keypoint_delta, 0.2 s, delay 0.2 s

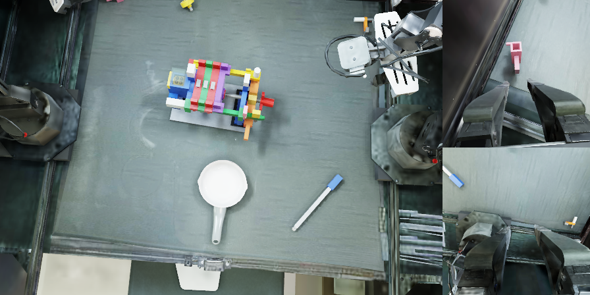R 303 766 335, -11 99 6, -18 -8 98, 32. L -348 965 648, 68 70 23, 33 -1 -94, 24. Camera 1031, 0 97 23, 100 0 0

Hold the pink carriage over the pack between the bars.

R500500500501500496499500505 L520519507499501504502501495
